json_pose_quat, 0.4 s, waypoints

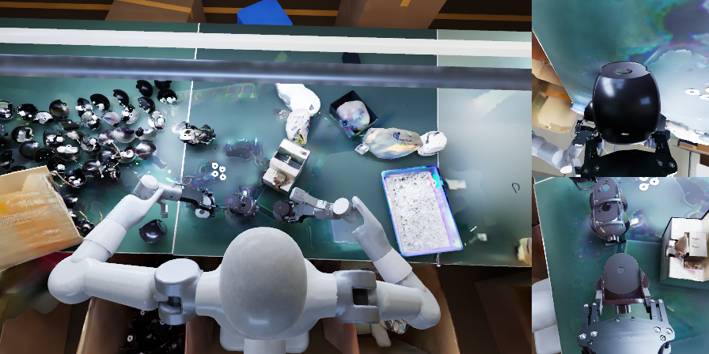R 278 -93 120, 12 67 -73, 95 -28 -10, 59. L 312 233 126, -1 -75 -66, 89 29 -34, 59. Camera 62 5 1277, 29 1 -96, 3 -100 0
{"right": {"position": [0.278, -0.093, 0.120], "rotation": [0.255, -0.757, -0.541, -0.264], "gripper": 0.059}, "left": {"position": [0.312, 0.233, 0.126], "rotation": [0.213, 0.478, 0.776, -0.353], "gripper": 0.059}}

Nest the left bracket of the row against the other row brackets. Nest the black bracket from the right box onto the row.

{"right": {"position": [0.276, -0.052, 0.103], "rotation": [0.243, -0.725, -0.572, -0.296], "gripper": 0.019}, "left": {"position": [0.340, 0.242, 0.116], "rotation": [0.290, 0.643, 0.599, -0.378], "gripper": 0.018}}
